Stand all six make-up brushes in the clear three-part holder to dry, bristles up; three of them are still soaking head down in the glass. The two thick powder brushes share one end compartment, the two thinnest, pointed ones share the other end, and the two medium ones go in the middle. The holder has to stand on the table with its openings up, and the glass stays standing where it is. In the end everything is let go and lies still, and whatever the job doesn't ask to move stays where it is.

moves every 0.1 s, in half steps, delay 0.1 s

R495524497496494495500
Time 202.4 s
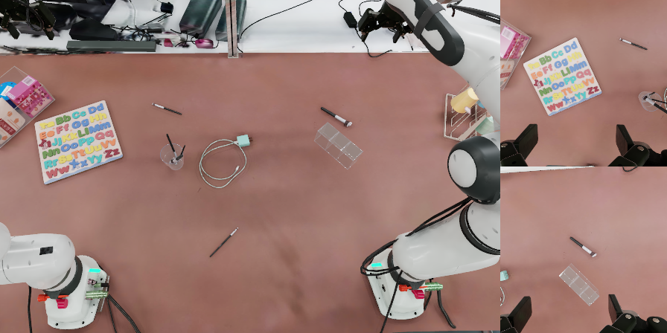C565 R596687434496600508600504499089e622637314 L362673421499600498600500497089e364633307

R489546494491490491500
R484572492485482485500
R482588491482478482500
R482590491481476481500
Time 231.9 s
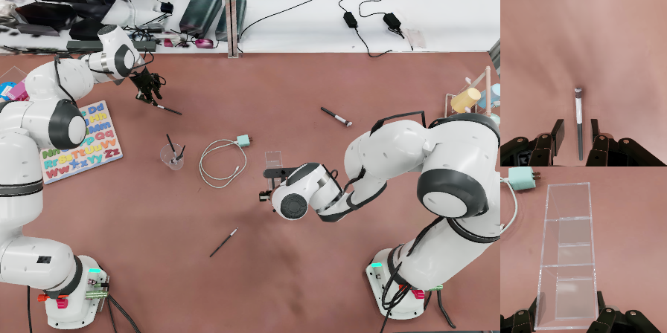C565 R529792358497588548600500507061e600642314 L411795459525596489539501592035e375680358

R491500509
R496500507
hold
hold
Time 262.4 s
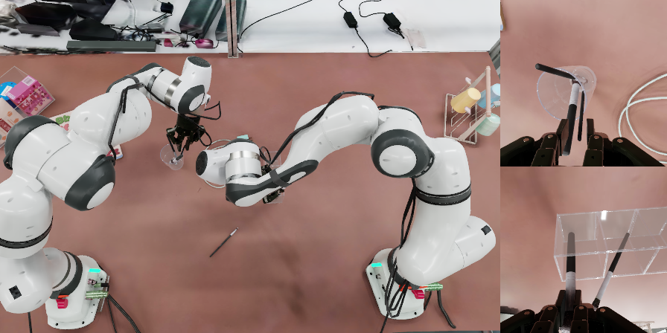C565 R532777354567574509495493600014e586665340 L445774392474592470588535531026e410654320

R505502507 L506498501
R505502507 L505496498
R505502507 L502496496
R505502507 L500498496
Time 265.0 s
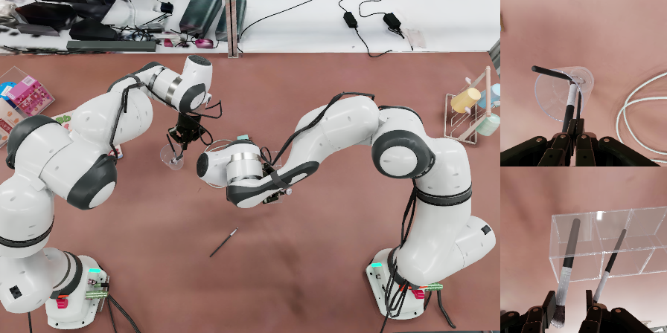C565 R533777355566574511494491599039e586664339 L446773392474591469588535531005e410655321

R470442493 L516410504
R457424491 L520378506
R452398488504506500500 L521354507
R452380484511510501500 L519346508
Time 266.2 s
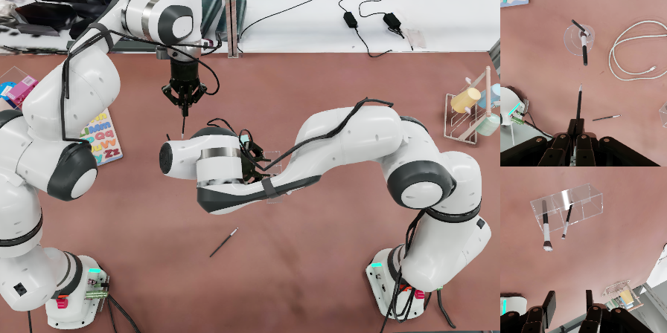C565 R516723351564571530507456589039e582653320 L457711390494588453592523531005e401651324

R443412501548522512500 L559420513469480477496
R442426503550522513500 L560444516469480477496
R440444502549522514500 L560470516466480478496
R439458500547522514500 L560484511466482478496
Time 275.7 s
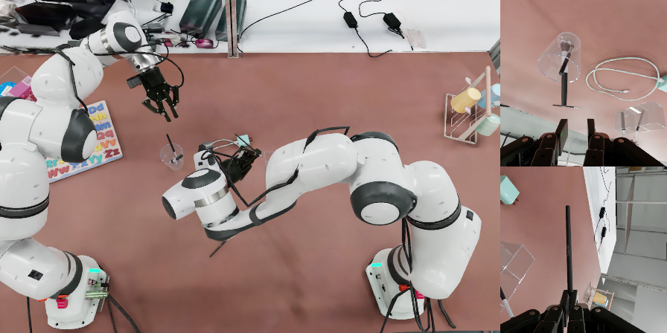C565 R512743374565537566512409539006e569663318 L435755411538571441574515565028e390662343

R523504526475492471494 L454546480516490513500
R524504528472490467494 L476546472510492507500
R524504531469490465494 L491530475505494503500
R526504532467490464494 L493516483
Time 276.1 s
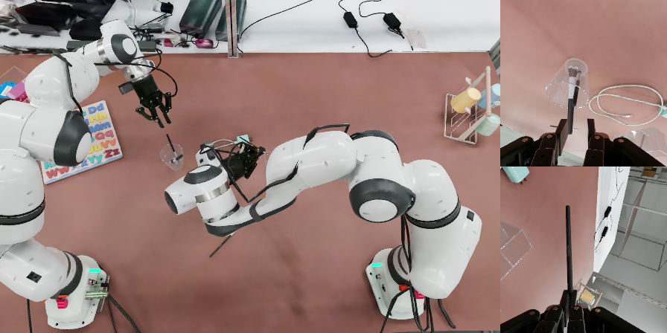C565 R516744376568536564495415553006e569664319 L430764408535577447572515568028e390658339

R525504534465490463494 L495498493
R524502535465490463494 L496488498
R523502534465488463494 L496486500
R523502534465488463494 L496486500
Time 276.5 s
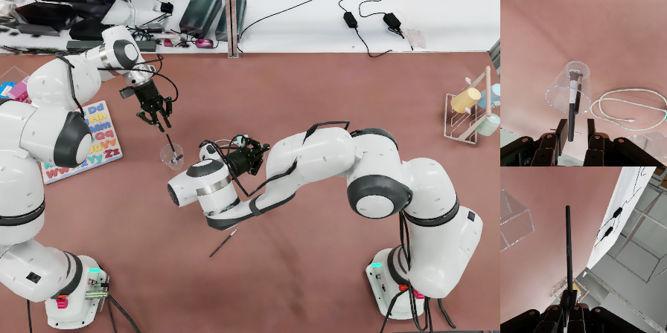C565 R520744380572535560477430568006e569666322 L430765407535577447572515568028e391657339

R522502536465488463494 L496488500
R523500537467488464494 L496492498
R522500539467488464494
R521500541467488464494
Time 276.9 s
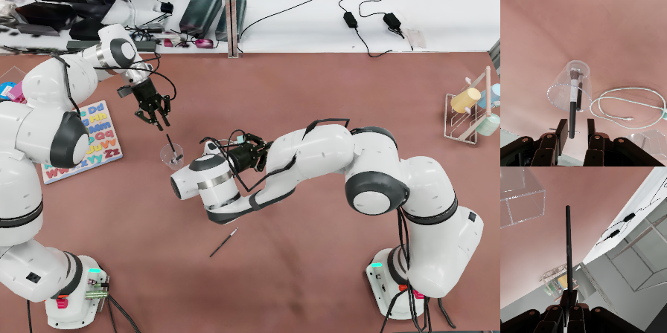C565 R523745382575533557464448578006e570667323 L429763407536578448571514569028e390656338

R521498542465486463494 L503504499
R520498544465486463494 L504504502
R520498544467486464494 L503502504
R520498544466488466494 L503502504
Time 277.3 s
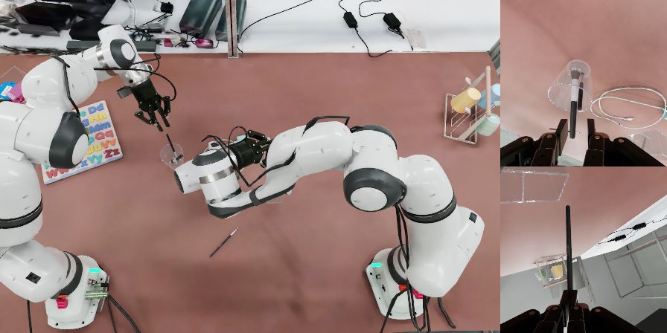C565 R528745386579530553452476584006e570668326 L430763407536578448571514569028e390655337

R519508542468488467494 L501502503
R517516541470488471494 L501502503
R511516535478490477494 L501500503
R506518528488492485494 L501500503
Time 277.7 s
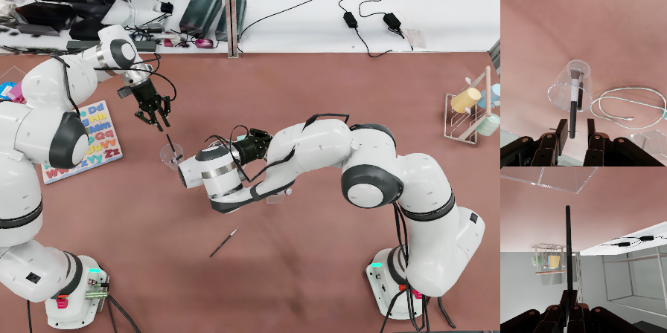C565 R531747389581528551447499585006e569670328 L429763407536578448571514569028e390655337

R501516523496494491494 L501500503
R498514521501494494494 L501500503
R496512520502494496494 L501500503
R495512522504494497494 L501500503
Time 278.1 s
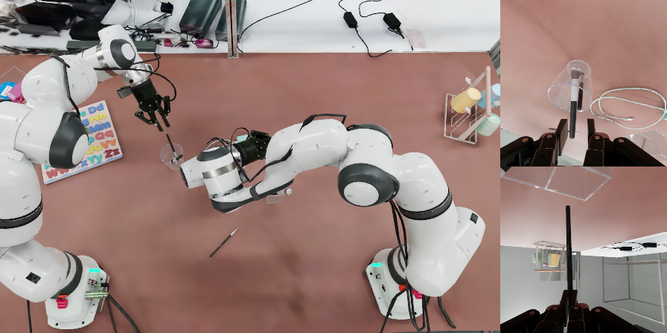C565 R532751389582528550447504585006e569672329 L429763407536578448570514570028e390655337

R495512522504494497494 L501500503
R495510522504494497494 L501500503
R495504522504494497494 L501500503
R495500522505492498494 L501502503
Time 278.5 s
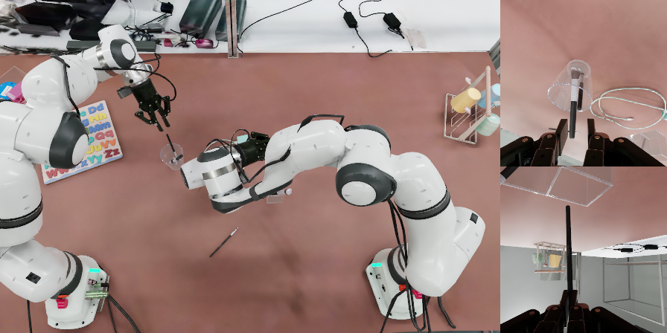C565 R532753389583527549448505585006e568674329 L430763407536578448570514570028e390655337

R493496521505492498494 L501502503
R493496521505492498494
R494496520505492498494
R496498516503494499494
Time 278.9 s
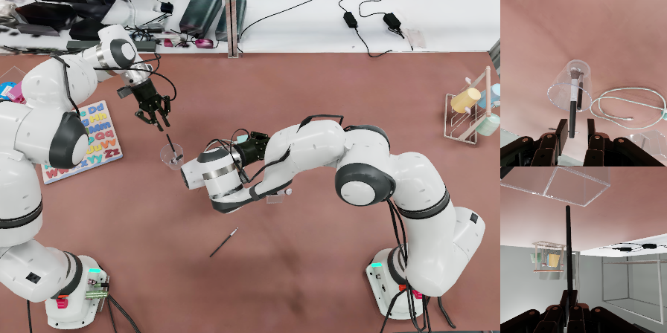C565 R531752391582526551446504584006e568674330 L430763407536578448570514570028e390655337

R499500511
R499502506
R501502503
hold
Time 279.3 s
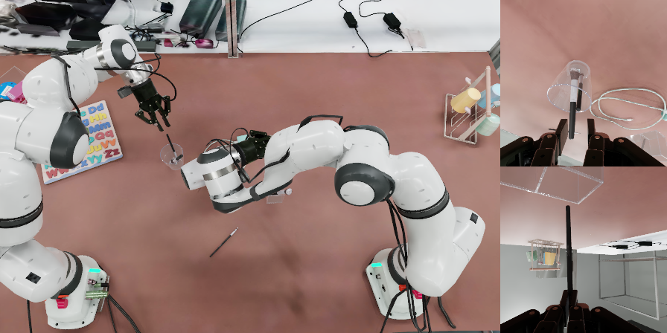C565 R531752392581525552445503584006e568674330 L430764407536578448570514570028e390655337

hold
hold
hold
hold
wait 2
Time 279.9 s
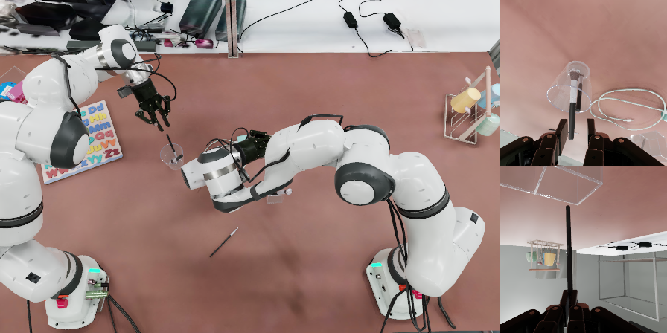C565 R531753392581526552445504583006e568674330 L429764407536578448570514570028e390656337

hold
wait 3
R505518503 L502506496
R508540506503500499494 L503514495
R511566508 L503522490
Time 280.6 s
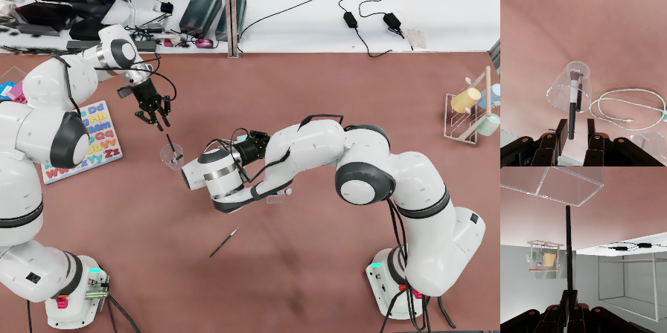C565 R531754392581526553444504583006e568675331 L429764407535578448570514570028e390656338

R511582510506502497494 L504530488
R509572509506502497494 L506526489
R505568507506502497494 L506528489
R500558504 L507528490
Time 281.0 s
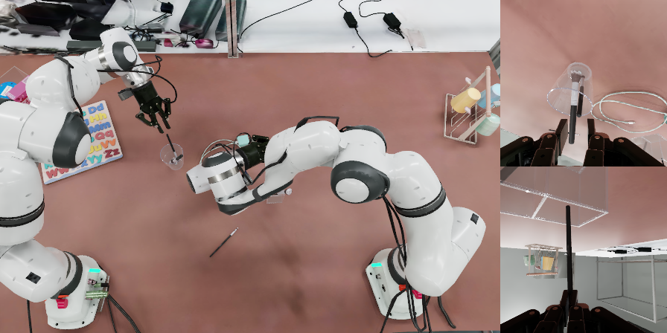C565 R533763393581525553444505583006e567678332 L429766406535577447570516570028e391657338

R495544504 L506526492
R492538503 L507526490
R490534502504504500494 L506526489
R488532501506504501494 L506526489
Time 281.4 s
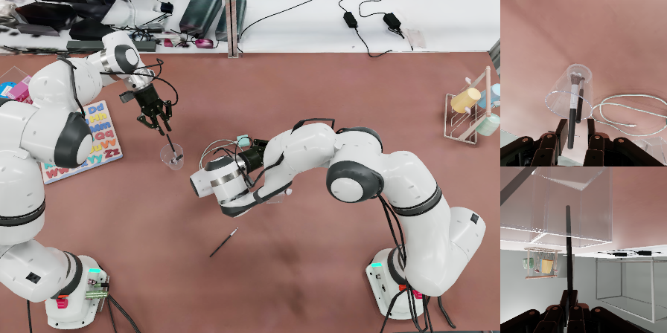C565 R535770394581524554444505582006e566682334 L430769405535577447570516570028e391657339

R487530502506504501494 L506526489
R487528502506504501494 L508528489504504497500
R487526502506504501494 L508528489505504498500
R487524502506504501494 L508528489505504498500
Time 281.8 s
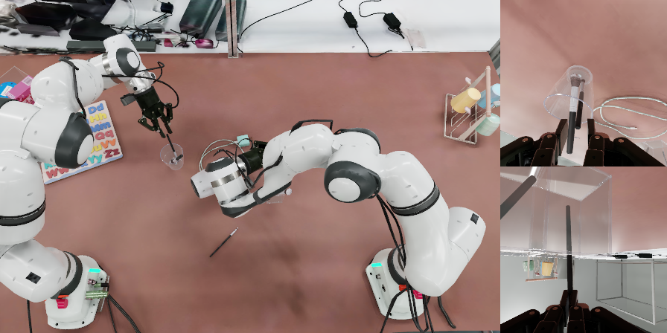C565 R535773394581525553444505583006e565684334 L430772404535577446569517570028e392658339

R487522500506504501494 L506528489506504497500
R487516500506502501494 L506522489506504497500
R487512500506502501494 L504516493506504497500
R487508500507502499494 L504512493506504497500
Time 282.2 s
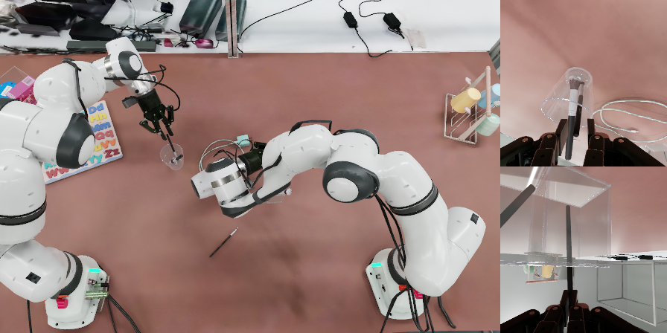C565 R535774394581525553444505583006e565685334 L431774404535577446569517570028e392658339

R488508501507502499494 L503510495506504497500
R488508501507504499494 L505510496506504497500
R488508501504504500494 L503510495506504497500
R494506499 L504508493
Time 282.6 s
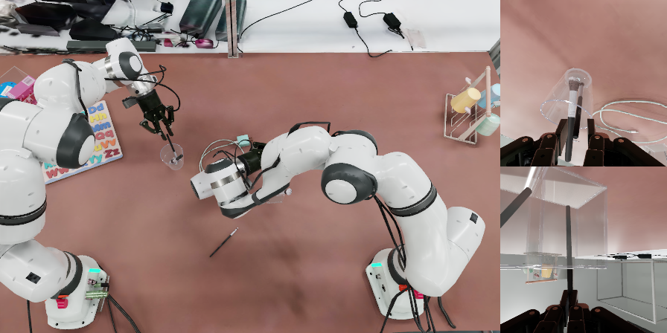C565 R533775394581524554444503583006e564686334 L431775404535577447570516570028e392658339

L504504493
L501498494
R504502497 L499494497
R504502497 L498492499
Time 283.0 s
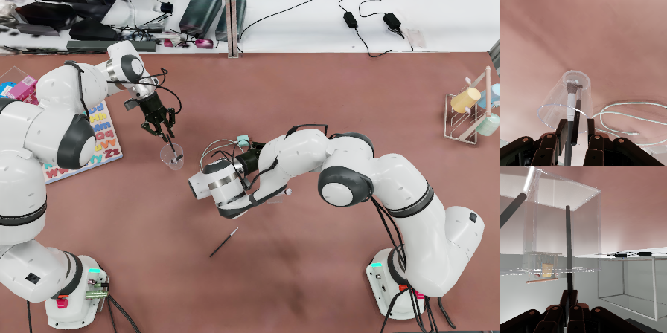C565 R533775394581523553445503583006e563688333 L431776403535578448571515569028e393658339

R505502496 L498490499
R505502496 L498492499
R505502496 L498496499
R505502496
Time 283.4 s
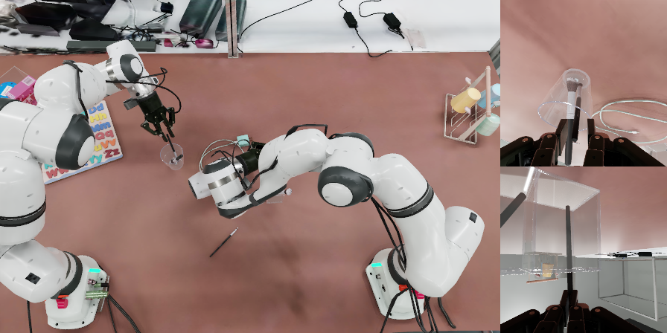C565 R533775394581523553445503583006e563688333 L432775403535578448571514569028e393658338

R505502496
R505502496
R505502496
R505502496
R505502496
R504502497
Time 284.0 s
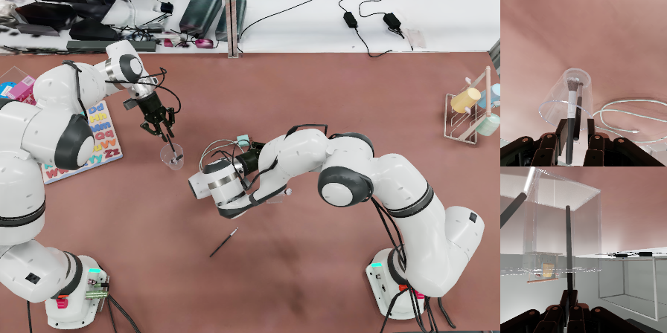C565 R533775394582523553445503583006e563688333 L431775403535578448571514569028e392657338

hold
hold
hold
R501502498500500500534 L499500502499500502473
R501502498500500500534 L499500502499500502473
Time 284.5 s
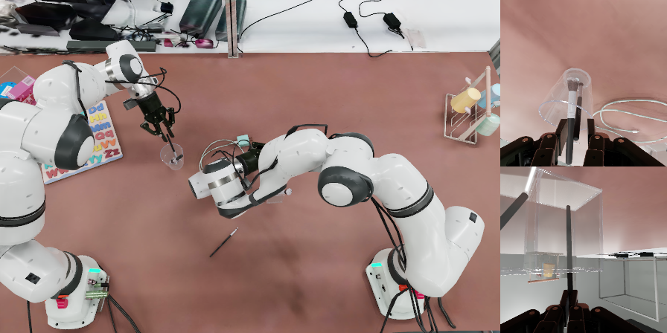C565 R533775394582523553445503584006e563688333 L431775403535578448571514569027e392657338

R501502498500500500534 L499500502499500502474
R497498505502498501520 L499500502499500502491
R497496505502496501508 L499500502499500502494
R497496505 L499500502499500502494
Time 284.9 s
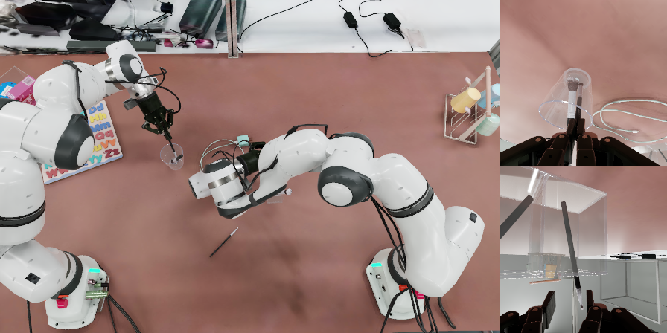C565 R534776393582524552446504584040e563688333 L431775403535578448571514569007e392657338

R497494505 L499500502499500502494
R497494505
R497494505
R497494505
R497492505
R497492505
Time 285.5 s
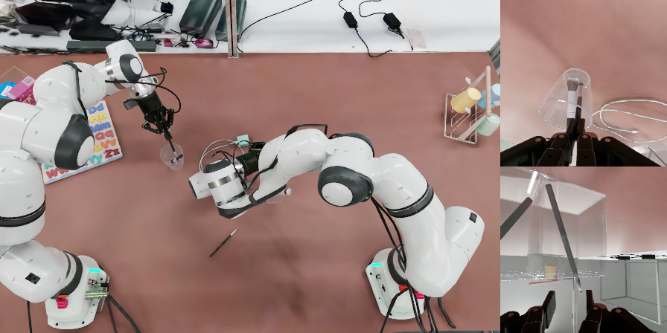C565 R533776393582524552446504584040e563688333 L432775403535578448571514569007e392657338

R486482497 L495478504
R473474486 L493454510
R463464476 L491426513
R458456469504500497500 L488406514
